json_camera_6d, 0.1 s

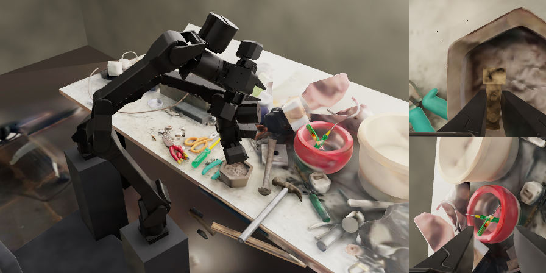R 128 -103 931, 79 32 52, -40 92 5, 24. L 92 68 1251, 20 77 61, 16 58 -80, 7. Camera 872, 0 -80 -59
{"right": {"position": [0.128, -0.103, 0.931], "rotation": [0.462, 0.249, -0.851, -0.399, 0.916, 0.051], "gripper": 0.024}, "left": {"position": [0.092, 0.068, 1.251], "rotation": [0.965, -0.261, 0.005, 0.162, 0.584, -0.795], "gripper": 0.007}}

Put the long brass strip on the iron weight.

{"right": {"position": [0.128, -0.103, 0.931], "rotation": [0.463, 0.248, -0.851, -0.397, 0.916, 0.051], "gripper": 0.025}, "left": {"position": [0.094, 0.076, 1.256], "rotation": [0.965, -0.262, 0.004, 0.162, 0.584, -0.795], "gripper": 0.000}}
